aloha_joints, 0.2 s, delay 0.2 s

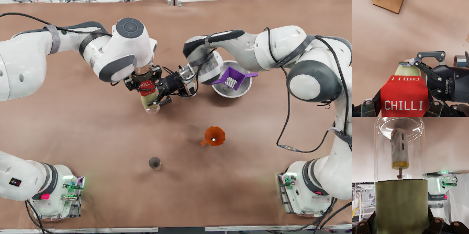R joints 28 45 22 -101 91 127 34, 333 140 136, -38 89 -23, -92 -39 0, 68. L joints -22 0 -30 -129 3 130 -78, 341 126 228, 4 2 -100, 42 -91 0, 62. Camera -82 9 1055, 33 0 -94, -1 -100 -1
[-0.378, -0.001, -0.524, -2.245, 0.061, 2.270, -1.367, 0.73, 0.489, 0.785, 0.392, -1.762, 1.582, 2.209, 0.602, 0.80]

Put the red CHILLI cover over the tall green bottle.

[-0.378, -0.001, -0.524, -2.253, 0.062, 2.283, -1.370, 0.25, 0.488, 0.785, 0.392, -1.762, 1.581, 2.209, 0.602, 0.33]
